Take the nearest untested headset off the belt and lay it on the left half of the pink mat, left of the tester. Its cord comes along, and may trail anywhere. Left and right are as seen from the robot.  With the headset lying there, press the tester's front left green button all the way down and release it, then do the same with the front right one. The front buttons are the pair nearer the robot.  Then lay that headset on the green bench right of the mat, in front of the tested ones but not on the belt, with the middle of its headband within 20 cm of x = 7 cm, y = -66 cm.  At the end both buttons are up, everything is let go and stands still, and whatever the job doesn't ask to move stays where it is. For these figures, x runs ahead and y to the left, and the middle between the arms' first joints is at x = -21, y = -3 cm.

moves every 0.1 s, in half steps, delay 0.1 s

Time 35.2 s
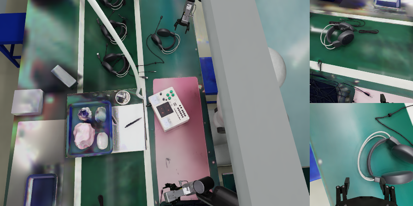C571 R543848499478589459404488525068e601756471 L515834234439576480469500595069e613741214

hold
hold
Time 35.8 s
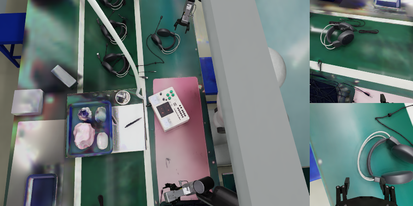C571 R543848499478589459404488525068e601756471 L515834234439576480469500595069e613741214

done
